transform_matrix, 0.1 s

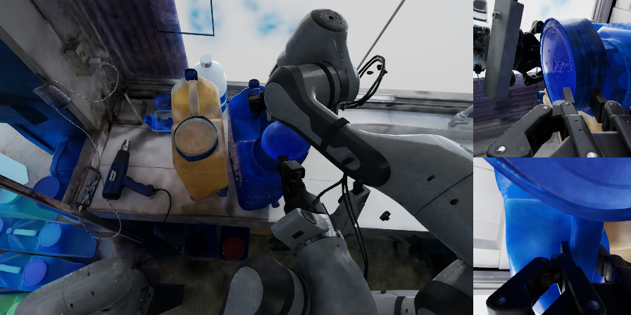R 501 -41 414, 8 26 -96, -22 95 24, 32. L 311 -92 484, 91 23 -35, -34 -8 -94, 27. Camera 57 7 1034, 44 2 -90, 6 -100 1
right matrix: -0.973 -0.218 0.080 0.501 -0.191 0.946 0.261 -0.041 -0.133 0.238 -0.962 0.414; gripper: 0.032
left matrix: 0.246 -0.343 0.906 0.311 -0.969 -0.082 0.232 -0.092 -0.005 -0.936 -0.353 0.484; gripper: 0.027

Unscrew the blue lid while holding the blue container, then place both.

right matrix: -0.973 -0.218 0.078 0.484 -0.191 0.946 0.262 -0.055 -0.131 0.240 -0.962 0.441; gripper: 0.000
left matrix: 0.179 -0.348 0.921 0.311 -0.984 -0.059 0.169 -0.090 -0.005 -0.936 -0.352 0.496; gripper: 0.000
